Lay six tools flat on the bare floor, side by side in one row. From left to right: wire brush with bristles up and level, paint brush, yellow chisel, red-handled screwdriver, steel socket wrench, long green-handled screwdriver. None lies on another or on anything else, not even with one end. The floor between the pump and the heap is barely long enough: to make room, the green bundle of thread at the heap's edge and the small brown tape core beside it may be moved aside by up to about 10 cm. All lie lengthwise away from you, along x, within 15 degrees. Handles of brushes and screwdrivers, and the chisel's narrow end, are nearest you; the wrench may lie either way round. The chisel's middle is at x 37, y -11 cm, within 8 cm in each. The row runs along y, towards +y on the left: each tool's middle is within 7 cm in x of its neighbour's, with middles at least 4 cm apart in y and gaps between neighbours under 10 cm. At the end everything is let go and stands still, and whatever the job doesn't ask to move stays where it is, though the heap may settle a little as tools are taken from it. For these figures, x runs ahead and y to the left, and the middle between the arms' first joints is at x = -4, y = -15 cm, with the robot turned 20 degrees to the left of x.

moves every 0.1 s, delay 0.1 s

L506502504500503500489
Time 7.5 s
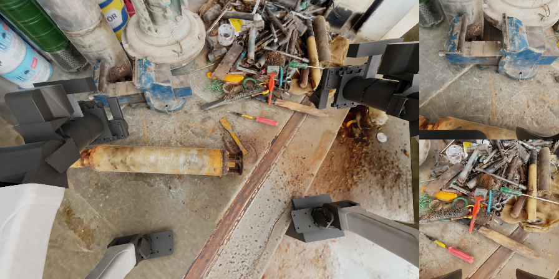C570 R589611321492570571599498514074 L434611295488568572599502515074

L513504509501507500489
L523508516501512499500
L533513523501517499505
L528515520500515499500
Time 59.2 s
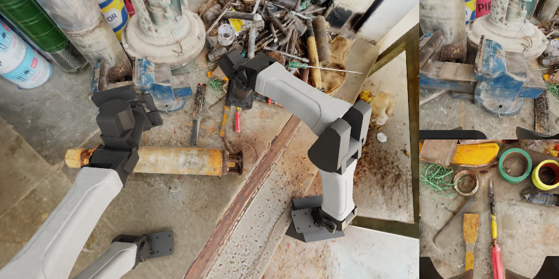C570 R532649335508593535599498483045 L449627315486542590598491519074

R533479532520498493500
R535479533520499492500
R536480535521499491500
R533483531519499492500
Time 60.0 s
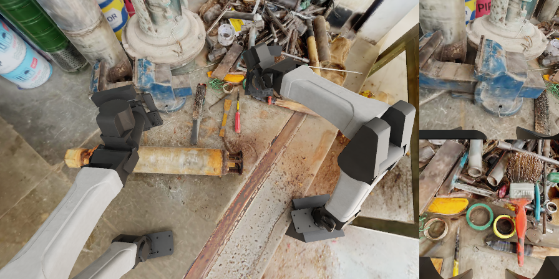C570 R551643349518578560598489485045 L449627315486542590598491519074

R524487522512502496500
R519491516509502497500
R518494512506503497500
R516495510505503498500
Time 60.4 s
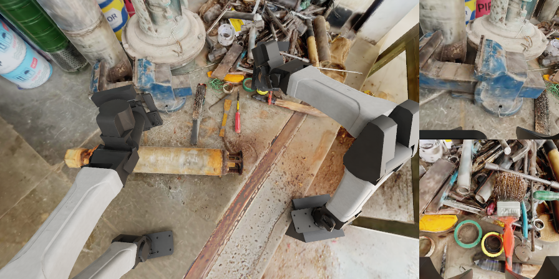C570 R557642355521572567598487484045 L449627315486542590598491519074

R516496509504503498500
R514497508503503499500
R514499507502503499500
R513501506502503499500
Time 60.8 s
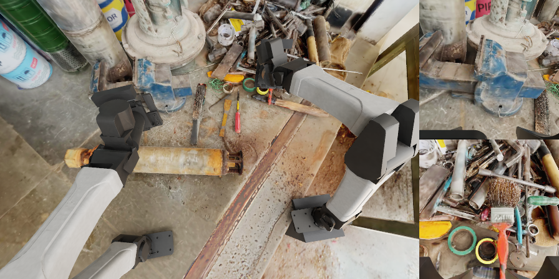C570 R560641357522570568597486482045 L449627315486542590598491519074

R512501507502503499500
R511502507502503499500
R510503506501503499500
R507503505501503499500
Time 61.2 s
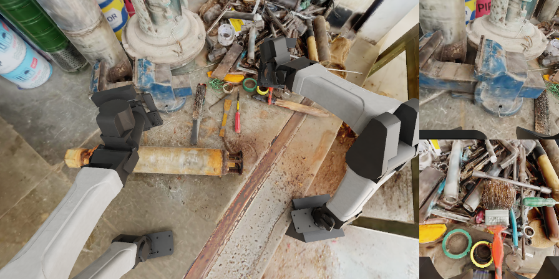C570 R563641358524570567597486480045 L449627315486542590598491519074

R505503505
R504503504
R504503504
R505504504
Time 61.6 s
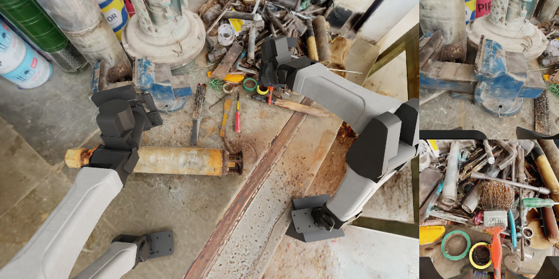C570 R563641359524570568597486480045 L449627315486542590598491519074

R504504504
R503504503
R501504503
R500502502
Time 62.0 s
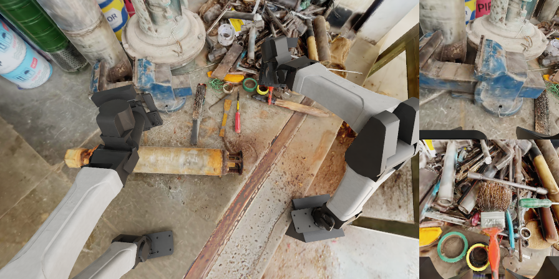C570 R564641359526569567596485478045 L449627315486542590598491519074

hold
hold
hold
hold
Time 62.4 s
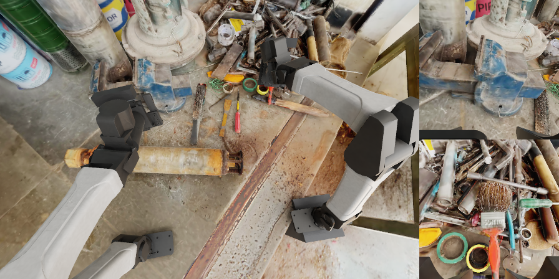C570 R564642360526569567596485478045 L449627315486542590598491519074

hold
R505507502500499499500
R509514504499498498500
R511520504498498497500
R512528501496498496500
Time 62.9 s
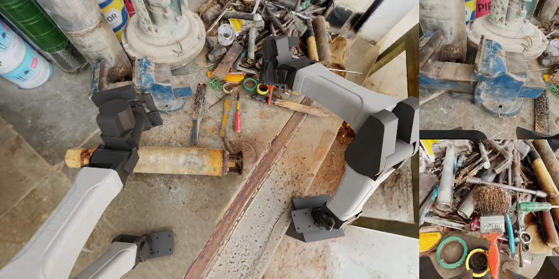C570 R566641362526567569596486477045 L449627315486542590598491519074

R509532497494498496500
R505531496493498496500
R503523495494498497500
R502519495495498498500
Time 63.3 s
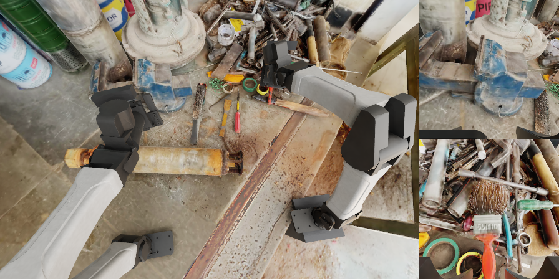C570 R568648363528568567596482477045 L449627315486542590598491519074

R503516496496498499500
R503516497496499499500
R503517496496499499500
R502519495495498498500
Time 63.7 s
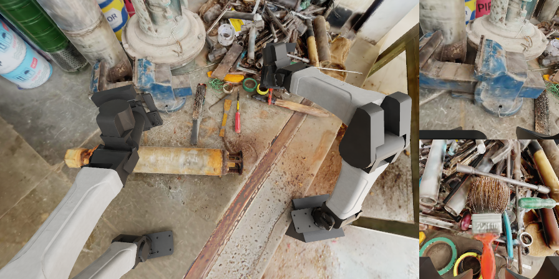C570 R570650364529569566596481477045 L449627315486542590598491519074

R501517495495498499500
R502517495495499499500
R502515495495499499500
R501512495496499499500
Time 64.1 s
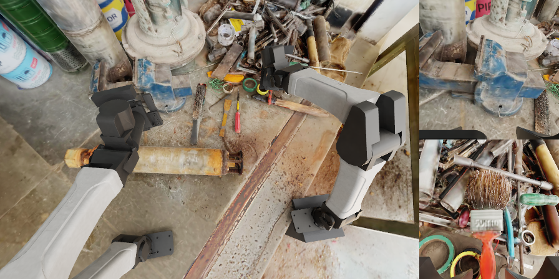C570 R570653363530570565595480477045 L449627315486542590598491519074

R500509496497498499500
R499506496497498500500
R499506496497498500500
R499506496497498500500
R499506496497498500500
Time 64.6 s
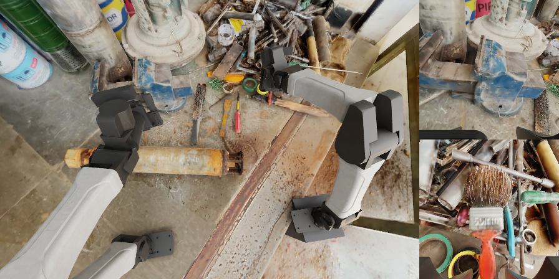C570 R570654363530571564595479478045 L449627315486542590598491519074

R500505496
R500505496
R501504496
R501504496
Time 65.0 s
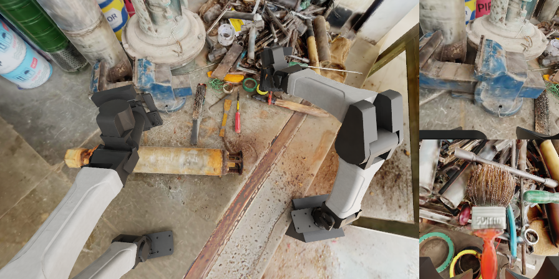C570 R570655363529571564596480479045 L449627315486542590598491519074

R501504497
R501503497
R501503498
R501502498
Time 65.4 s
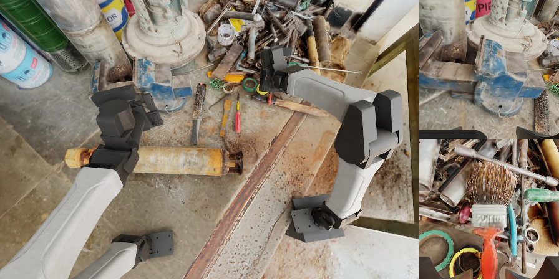C570 R570655363529572563596479480045 L449627315486542590598491519074

hold
hold
hold
hold
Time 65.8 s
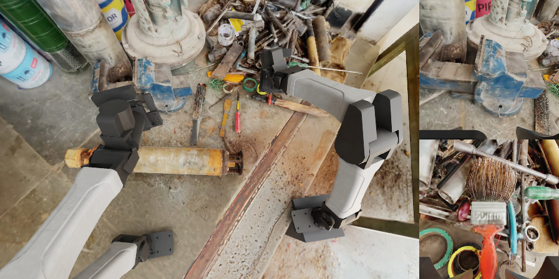C570 R570656362529573562596479480045 L449627315486542590598491519074

R500498501
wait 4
R500498501501501500460
R500498501501501500460
R500498501501501500470
R500498501501500500489
